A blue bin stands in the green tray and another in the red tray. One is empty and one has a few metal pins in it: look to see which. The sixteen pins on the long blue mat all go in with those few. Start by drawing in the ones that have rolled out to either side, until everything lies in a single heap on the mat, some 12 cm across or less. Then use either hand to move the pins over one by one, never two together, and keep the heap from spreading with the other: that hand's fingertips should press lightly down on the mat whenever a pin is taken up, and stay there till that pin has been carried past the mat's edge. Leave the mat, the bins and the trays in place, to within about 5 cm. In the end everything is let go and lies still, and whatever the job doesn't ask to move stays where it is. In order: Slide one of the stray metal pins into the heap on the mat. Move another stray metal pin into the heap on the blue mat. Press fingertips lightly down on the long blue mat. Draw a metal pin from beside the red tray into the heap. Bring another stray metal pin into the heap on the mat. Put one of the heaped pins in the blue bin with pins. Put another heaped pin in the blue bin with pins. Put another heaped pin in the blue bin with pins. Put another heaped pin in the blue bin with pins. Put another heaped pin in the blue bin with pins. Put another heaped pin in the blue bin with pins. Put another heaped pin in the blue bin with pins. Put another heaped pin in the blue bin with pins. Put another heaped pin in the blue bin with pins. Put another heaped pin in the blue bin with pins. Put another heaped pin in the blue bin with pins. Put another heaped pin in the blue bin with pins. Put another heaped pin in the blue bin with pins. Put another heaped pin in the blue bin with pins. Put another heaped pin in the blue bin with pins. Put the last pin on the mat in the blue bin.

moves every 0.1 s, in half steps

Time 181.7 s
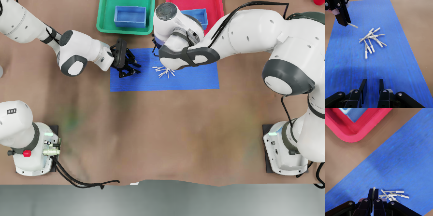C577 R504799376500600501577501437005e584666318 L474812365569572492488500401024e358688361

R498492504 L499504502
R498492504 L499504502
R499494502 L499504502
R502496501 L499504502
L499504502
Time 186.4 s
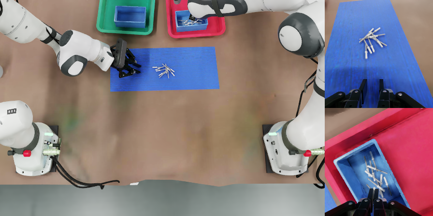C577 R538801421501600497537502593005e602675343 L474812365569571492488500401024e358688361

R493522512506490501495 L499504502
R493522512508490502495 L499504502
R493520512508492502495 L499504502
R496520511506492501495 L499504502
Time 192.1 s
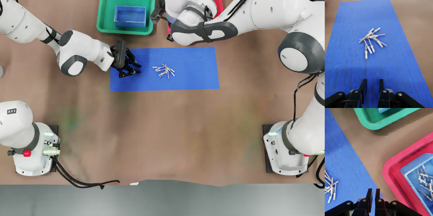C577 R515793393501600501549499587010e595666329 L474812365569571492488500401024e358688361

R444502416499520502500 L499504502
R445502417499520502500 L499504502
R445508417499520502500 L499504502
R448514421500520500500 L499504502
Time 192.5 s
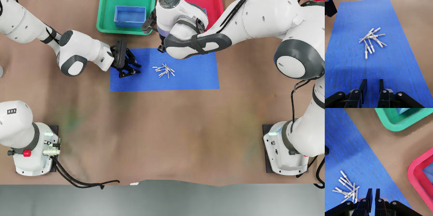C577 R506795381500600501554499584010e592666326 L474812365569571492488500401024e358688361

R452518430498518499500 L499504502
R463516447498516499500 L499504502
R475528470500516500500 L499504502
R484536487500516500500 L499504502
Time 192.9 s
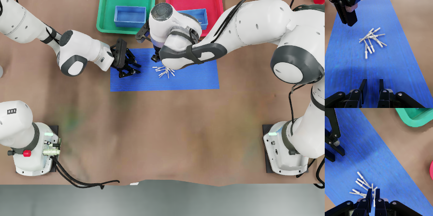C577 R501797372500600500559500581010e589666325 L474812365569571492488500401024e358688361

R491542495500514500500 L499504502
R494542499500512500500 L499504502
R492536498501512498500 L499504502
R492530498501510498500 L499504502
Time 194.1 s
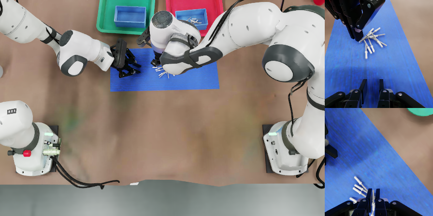C577 R501807371499600500563501578010e585670327 L474812365569571492488500401024e358688361

R492504502501506498500 L499504502
R492504502501506498500 L499504502
R492504502501506498500 L499504502
R492504502501506498500 L499504502
R494504503501506498500 L499504502
R494504503 L499504502
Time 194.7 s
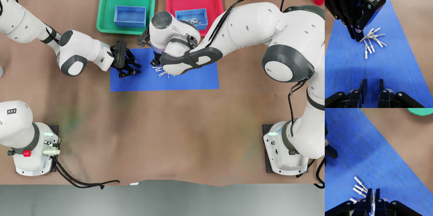C577 R500807371500600500564500577010e585670327 L474812365569571492488500401024e358688361

R494502503 L499504502
R493502505 L499504502
R493500505 L499504502
R493500505 L499504502
R492510507500512500500 L499504502
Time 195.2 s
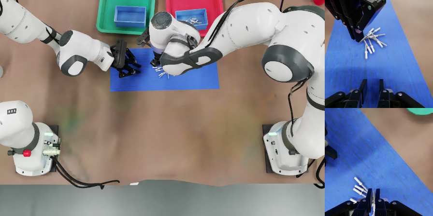C577 R500807371500600500564500577010e585671327 L474812365569571492488500401024e358688361

R492516507500520500500 L499504502
R491520509500524500500 L499504502
R490520506500518500500 L499504502
R490518506498510499500 L499504502
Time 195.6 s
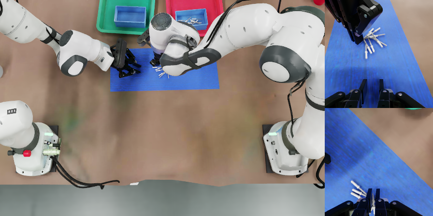C577 R501809372500600501571499571010e584672327 L474812365569571492488500401024e358688361

R489514503 L499504502
R491512504 L499504502
R491512504 L499504502
R491510504 L499504502
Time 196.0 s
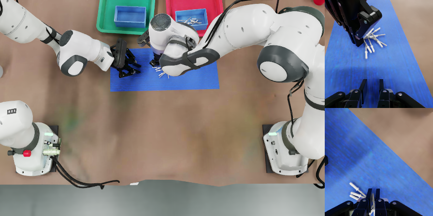C577 R500811372501600500571499570010e583673328 L474812365569571492488500401024e358688361

R491510504 L499504502
R491508504 L499504502
R491506504 L499504502
R491504504 L499504502
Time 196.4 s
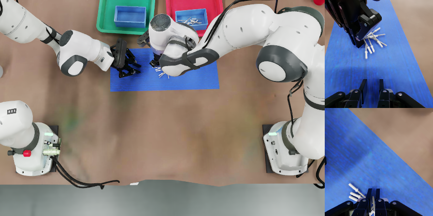C577 R500812372501600500571499570010e583673328 L474812365569571492488500401024e358688361

R491504504 L499504502
R492502502 L499504502
R495502502 L499504502
L499504502
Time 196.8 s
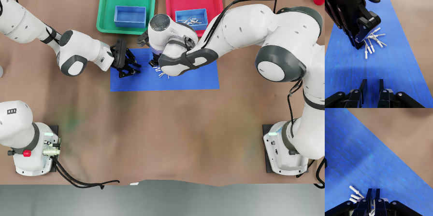C577 R500812372501600500572500570010e582674328 L474812365569571492488500401024e358688361

L499504502
L499504502
L499504502
L499504502
L499504502
L499504502
L499504502
R505486496 L499504502
R508472493 L499504502
R509452491 L499504502
R511432492 L499504502
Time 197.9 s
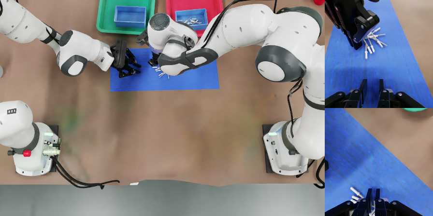C577 R499811373500600501572499569010e583674328 L474812365569571492488500401024e358688361

R513442489 L499504502
R513460484 L499504502
R515484481 L499504502
R516502479 L499504502
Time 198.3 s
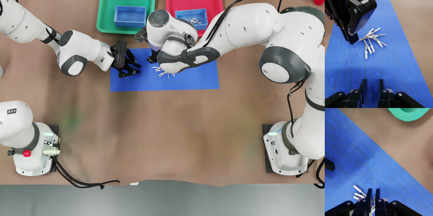C577 R498806374500600502572499569010e584671327 L474812365569571492488500401024e358688361

R516510479 L499504502
R514508483 L499504502
R511506483 L499504502
R510502485 L499504502
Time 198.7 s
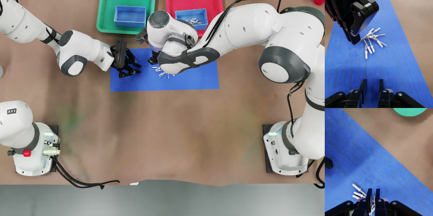C577 R499807373501600501572499569010e584672327 L474812365569571492488500401024e358688361

R509500487 L499504502
R509500487 L499504502
R509500487 L499504502
R509500487 L499504502
R509498487 L499504502
R509498487 L499504502
R507498488 L499504502
R506496489 L499504502
R506496489 L499504502
R506496489 L499504502
R506496489 L499504502
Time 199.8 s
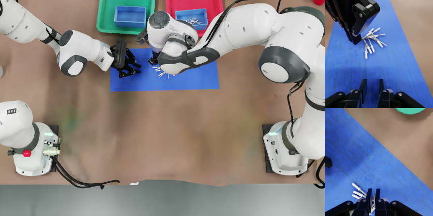C577 R500808372501600501572499569010e584672327 L474812365569571492488500401024e358688361

R506496489 L499504502
R505494491 L499504502
R505494496 L499504502
R505492498 L499504502
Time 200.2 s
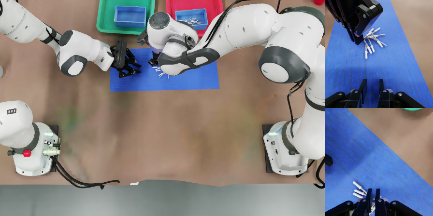C577 R500808371501600500572499569010e584672327 L474812365569571492488500401024e358688361

R504492500 L499504502
R504492500 L499504502
R504492500 L499504502
R504492500 L499504502
R504492500 L499504502
R504492500 L499504502
R503494499 L499504502
R503496499 L499504502
L499504502
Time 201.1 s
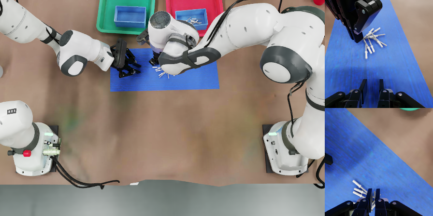C577 R500807371501600500572499569010e584671326 L474812365569571492488500401024e358688361

L499504502
L499504502
L499504502
L499504502
R495500504 L499504502
R492500510 L499504502
R492508510 L499504502
R493516508 L499504502
R493520508 L499504502
R492524507 L499504502
R492526507 L499504502
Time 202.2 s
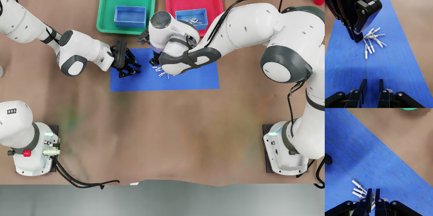C577 R500808371501600500572500569010e584671327 L474812365569571492488500401024e358688361

R493526508 L499504502
R493526508 L499504502
R492526510 L499504502
R492524510 L499504502
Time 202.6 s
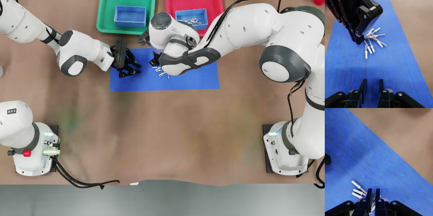C577 R500809371500600499573500569010e584672327 L474812365569571492488500401024e358688361

R492524510 L499504502
R493524512 L499504502
R493520512 L499504502
R493518512 L499504502
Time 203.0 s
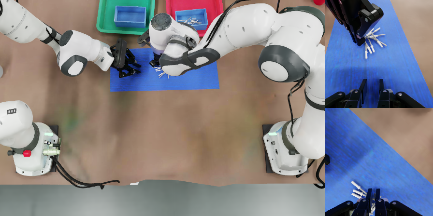C577 R500810371500600499573500569010e584672328 L474812365569571492488500401024e358688361

R493516512 L499504502
R493516512 L499504502
R493516512 L499504502
R493514512 L499504502
R493512512 L499504502
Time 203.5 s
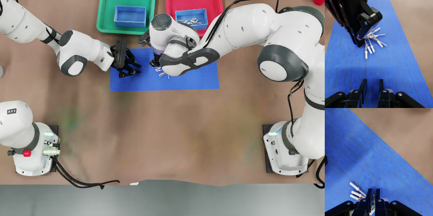C577 R500812371500600499572501569010e583673328 L474812365569571492488500401024e358688361

R491506511 L499504502
R493502508 L499504502
R495500504 L499504502
R496498503 L499504502
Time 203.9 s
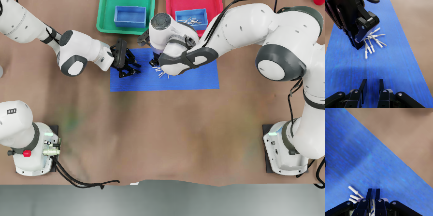C577 R500812372500600499572501569010e583674329 L474812365569571492488500401024e358688361

L499504502
L499504502
L499504502
L499504502
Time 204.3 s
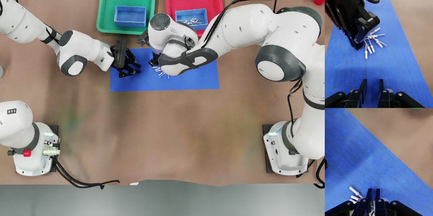C577 R499812372500600500572500570010e582674328 L474812365569571492488501401024e358688361

L499504502
L499504502
L499504502
R504492497 L499504502
R505486496 L499504502
R505486496 L499504502
R506486497 L499504502
R507488495 L499504502
R507490495 L499504502
R507490495 L499504502
R507490495 L499504502
R507490495 L499504502
R507490495 L499504502
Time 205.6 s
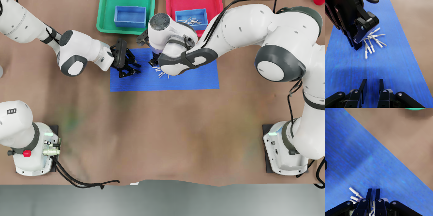C577 R499812373500600500572500570010e582674328 L474812365569571492488501401024e358688361

R507490495 L499504502
R505490496 L499504502
R505492496 L499504502
R503494495 L499504502
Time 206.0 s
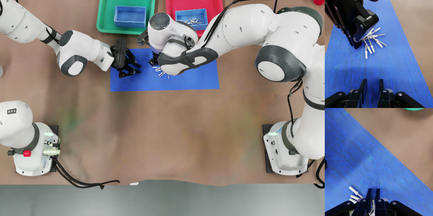C577 R499811373501600500572499570010e582674328 L474812365569571492488501401024e358688361

R503496495 L499504502
R503496495 L499504502
R503496495 L499504502
R503496495 L499504502
R503496495 L499504502
R503496495 L499504502
R503498495 L499504502
R504500493 L499504502
R503500495 L499504502
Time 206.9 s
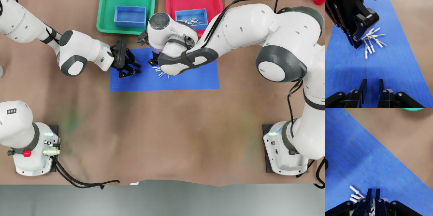C577 R499811373501600500572499570010e583674328 L474812365569571492488501401024e358688361

R505500496 L499504502
L499504502
L499504502
R506486497 L499504502
R510472494 L499504502
R513454489499504502500 L499504502
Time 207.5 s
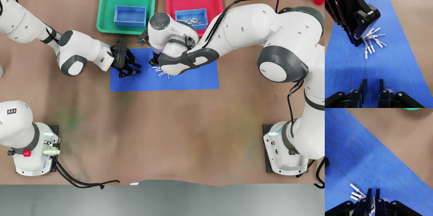C577 R500809372501600500572499570010e584672327 L474812365569571492488501401024e358688361

R518438485499506502500 L499504502
R535448462499508502506 L499504502
R552464444499510502506 L499504502
R560482433497510501500 L499504502
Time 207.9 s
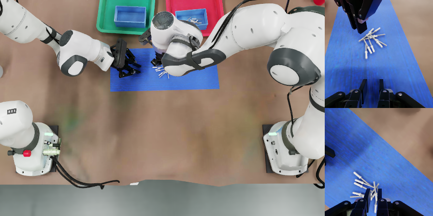C577 R504802368502600501574498567016e587666323 L474812365569571492488501401024e358688361

R551492441498508504500 L499504502
R540506453500508504500 L499504502
R531512465499508506500 L499504502
R523518471499508506500 L499504502
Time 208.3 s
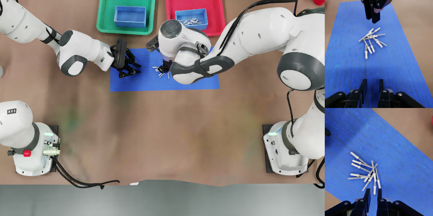C577 R511803360503600500576498565016e591662319 L474812365569571492488501401024e358688361

R517518477499508506500 L499504502
R510514482501506507500 L499504502
R507510488501506507500 L499504502
R501510494502506505500 L499504502
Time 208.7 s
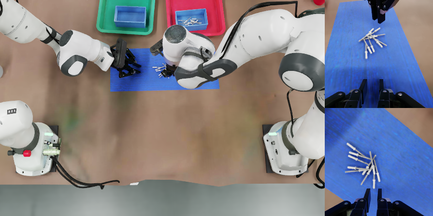C577 R514805357502600500578498563016e591661319 L474812365569571492488501401024e358688361

R496512498502506505500 L499504502
R492516502502506505500 L499504502
R491518504502504505500 L499504502
R490516506502504505500 L499504502
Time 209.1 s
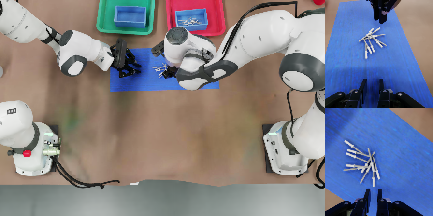C577 R515806356502600499579499561016e591661318 L474812365569571492488501401024e358688361

R489514508 L499504502
R488512509 L499504502
R486512508 L499504502
R486510508 L499504502
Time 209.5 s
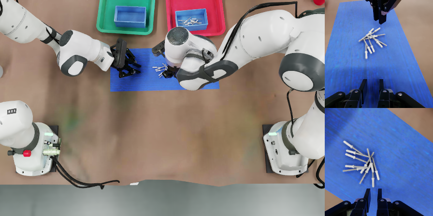C577 R515807357501600500580499560016e591661319 L474812365570571492488501401024e358688361

R488512505 L499504502
R489510503 L499504502
R489510503 L499504502
R489510503 L499504502
R489510503 L499504502
R489510503 L499504502
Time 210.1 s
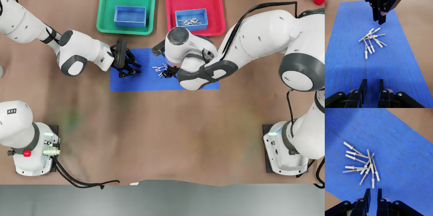C577 R515807357501600500580499560016e591661319 L474812365570571492488501401024e358688361

R491510504 L499504502
R492508502 L499504502
R494504503 L499504502
R494502503 L499504502
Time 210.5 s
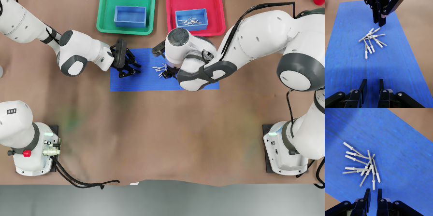C577 R514808357500600500580500560016e590662319 L474812365570571492488501401024e358688361

R494500503 L499504502
R494500503 L499504502
R494500503 L499504502
R494500503 L499504502
R494500503 L499504502
R495500502 L499504502
R495500502 L499504502
L499504502
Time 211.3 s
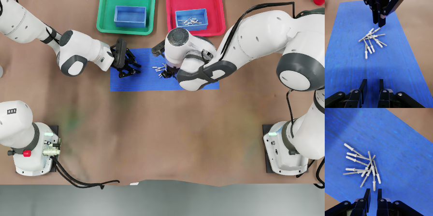C577 R514808357500600500580500560016e590662319 L474812365570571492488501401024e358688361

L499504502
L499504502
L499504502
R500504500 L499504502
R501508498 L499504502
R501512498 L499504502
R498514499 L499504502
R498514499 L499504502
